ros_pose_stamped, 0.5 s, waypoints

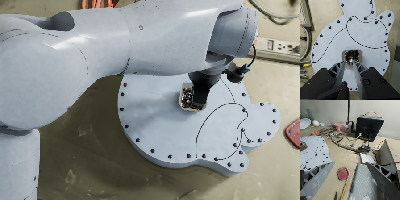R 354 -414 210, 77 27 -58, 35 -94 4, 82. L 391 -57 161, -1 1 -100, -100 6 1, 20. Camera 118 4 852, 31 5 -95, 16 -99 0
right_pose: {position: {x: 0.3545, y: -0.4142, z: 0.2101}, orientation: {x: -0.874, y: -0.167, z: -0.452, w: 0.066}}
right_gripper: {position: 0.0821}
left_pose: {position: {x: 0.3908, y: -0.0570, z: 0.1607}, orientation: {x: 0.687, y: -0.727, z: -0.007, w: 0.002}}
left_gripper: {position: 0.0196}

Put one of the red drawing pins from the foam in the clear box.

left_pose: {position: {x: 0.3930, y: -0.0567, z: 0.1680}, orientation: {x: 0.687, y: -0.726, z: -0.004, w: 0.000}}
left_gripper: {position: 0.0202}
